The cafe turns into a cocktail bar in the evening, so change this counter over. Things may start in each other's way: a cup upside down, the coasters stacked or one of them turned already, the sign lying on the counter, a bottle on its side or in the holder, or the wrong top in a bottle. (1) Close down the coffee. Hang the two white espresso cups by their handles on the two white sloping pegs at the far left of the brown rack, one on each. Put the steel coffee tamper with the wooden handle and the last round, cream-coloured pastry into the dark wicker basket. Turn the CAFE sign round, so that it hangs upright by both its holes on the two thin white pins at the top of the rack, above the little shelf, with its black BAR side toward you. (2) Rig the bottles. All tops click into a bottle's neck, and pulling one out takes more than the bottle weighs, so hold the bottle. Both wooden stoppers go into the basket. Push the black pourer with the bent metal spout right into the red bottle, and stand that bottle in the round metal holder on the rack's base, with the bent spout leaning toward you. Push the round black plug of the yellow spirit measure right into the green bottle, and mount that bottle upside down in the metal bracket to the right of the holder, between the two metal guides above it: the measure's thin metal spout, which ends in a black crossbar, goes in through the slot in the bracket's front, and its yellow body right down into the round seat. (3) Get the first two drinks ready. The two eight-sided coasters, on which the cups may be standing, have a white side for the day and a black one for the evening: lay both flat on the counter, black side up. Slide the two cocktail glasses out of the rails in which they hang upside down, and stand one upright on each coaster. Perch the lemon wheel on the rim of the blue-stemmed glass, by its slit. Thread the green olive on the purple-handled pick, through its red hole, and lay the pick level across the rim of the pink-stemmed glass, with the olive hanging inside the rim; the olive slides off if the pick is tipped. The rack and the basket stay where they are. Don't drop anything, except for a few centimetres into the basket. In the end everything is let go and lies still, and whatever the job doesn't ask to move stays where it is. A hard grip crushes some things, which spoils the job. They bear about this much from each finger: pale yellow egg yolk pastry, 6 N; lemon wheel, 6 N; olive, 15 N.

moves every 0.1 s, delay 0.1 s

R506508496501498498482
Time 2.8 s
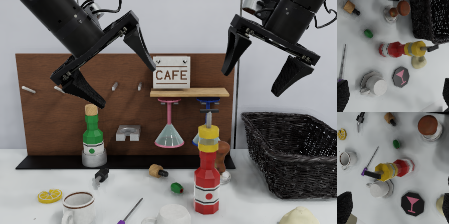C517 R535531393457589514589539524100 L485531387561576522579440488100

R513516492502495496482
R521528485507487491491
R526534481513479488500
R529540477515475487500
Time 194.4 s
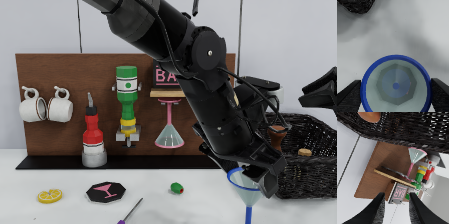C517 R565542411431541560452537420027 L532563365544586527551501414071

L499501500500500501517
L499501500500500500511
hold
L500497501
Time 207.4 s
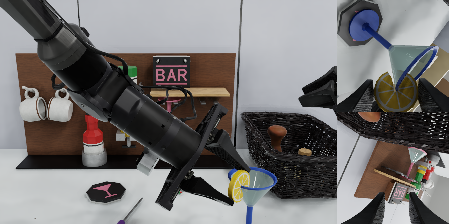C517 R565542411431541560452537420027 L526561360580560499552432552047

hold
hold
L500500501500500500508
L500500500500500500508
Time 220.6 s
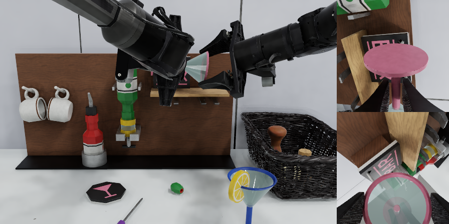C517 R517531428422536551492576435072 L503528428506522597511403521020

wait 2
L500502500
L500502500
L500500489
L500499479
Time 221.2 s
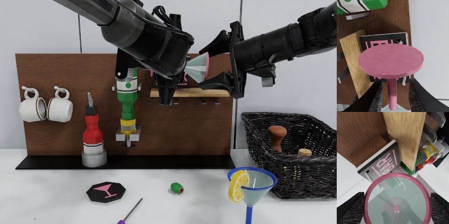C517 R517531428422536551493576435072 L503527427506522597511403521027

L497498470499500501500
L498497464499500502500
L493503466497503508500
L488511469495504512500
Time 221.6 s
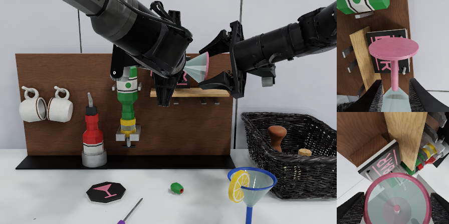C517 R517531428422536551493576435072 L502526418507523597513403522027

L480519475493503514500
L477524479492502513500
L470527482492499508500
L463528485492495504500
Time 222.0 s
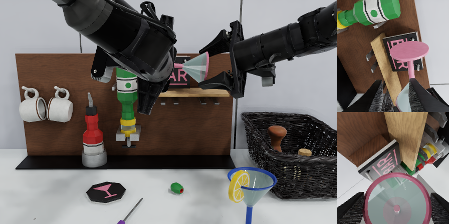C517 R517531428422536551493576436072 L496529410507530595526407527027

R493502499504497496490 L451528488492489499500
R486505497509493492490 L442527490493485496500
R475511493517485484490 L435528491493482496500
R465518489522480477490 L431528491493481497500
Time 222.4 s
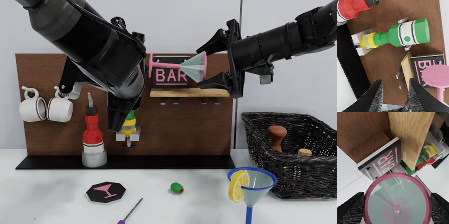C517 R515531427421537550500580441072 L481537406498538593523410537027

R461521486526476473490 L435529491492483500500
R460522485528474473490 L440530491492485502500
R462522486530474473490 L446533490491488506500
R463522485530473474490 L449537489490490508500
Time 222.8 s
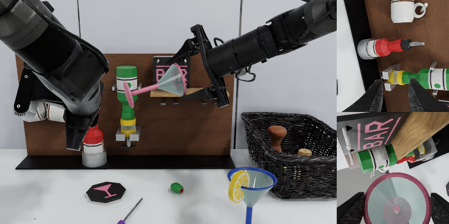C517 R502537423420545539536589471072 L460546404482545588515413548027

R464521484531473475490 L450542487488491510500
R465521485531472475490 L450548484486492512500
R466520485532472476490 L450554481483493514500
R467520485532472476490 L450558478482494515500
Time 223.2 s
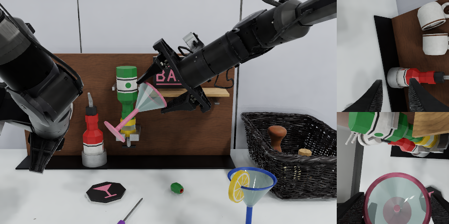C517 R490544417422555530561577517072 L444558400469553579517421559027

R468519485532471477490 L455554478483495514500
R468519485532471478490 L461548478485495513500
R469518485533471478490 L471535482489496511500
R470517486533471479490 L477525485492497509500
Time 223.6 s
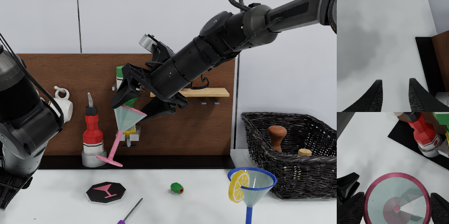C517 R479550411427564525562547563072 L431574393457561567522435573027

R473514488530474481490 L485514490495498506500
R477512491527477484490 L491508493497499504500
R484511495520483489490 L493505495498499504500
R489510498515488492490 L494505495498499504500
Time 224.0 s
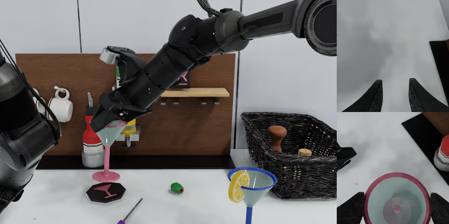C517 R470555405433570523543512589072 L428577391455562564524439576027

R494512501508494496490 L494505495498499504500
R498513504505499498490 L494504495499499503500
R499508505503501500490 L495503496
R499504505502502501490 L497502497
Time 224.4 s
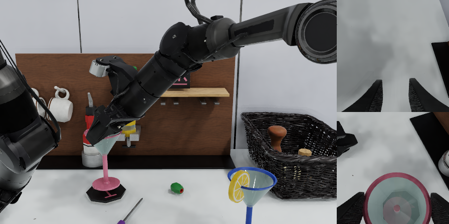C517 R468558404434572523535502594072 L427578391453561563525440576027

R499503504
R499503503
R499503503
R499503503
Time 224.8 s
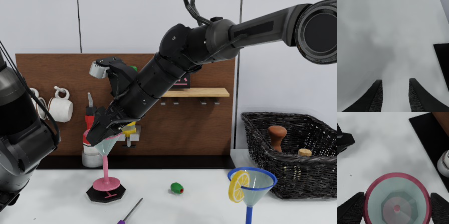C517 R468559405434572524535501594072 L426578390452561563525441577027

R499502502
R499502501
hold
hold
